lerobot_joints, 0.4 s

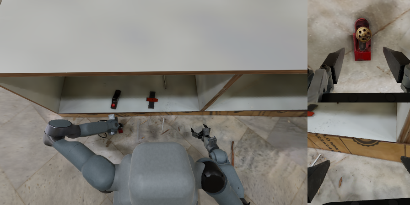R joints -120 55 44 114 31 -4 -11, 299 -334 228, 79 21 -58, 25 -97 -2, 101. L joints -8 -35 102 -98 -131 0 -36, 335 307 79, 18 4 -98, 20 -98 -1, 58. Camera 66 21 1428, 34 -2 -94, -3 -100 1
{"right_j1.pos": -119.5, "right_j2.pos": 54.6, "right_j3.pos": 44.3, "right_j4.pos": 114.0, "right_j5.pos": 31.2, "right_j6.pos": -4.0, "right_j7.pos": -10.9, "right_grip.pos": 100, "left_j1.pos": -7.8, "left_j2.pos": -35.1, "left_j3.pos": 101.5, "left_j4.pos": -98.3, "left_j5.pos": -131.0, "left_j6.pos": -0.1, "left_j7.pos": -36.5, "left_grip.pos": 57}

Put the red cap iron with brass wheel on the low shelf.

{"right_j1.pos": -119.5, "right_j2.pos": 54.6, "right_j3.pos": 44.3, "right_j4.pos": 114.0, "right_j5.pos": 31.2, "right_j6.pos": -4.0, "right_j7.pos": -10.9, "right_grip.pos": 100, "left_j1.pos": -4.6, "left_j2.pos": -35.9, "left_j3.pos": 99.9, "left_j4.pos": -95.5, "left_j5.pos": -130.7, "left_j6.pos": -0.3, "left_j7.pos": -35.0, "left_grip.pos": 57}
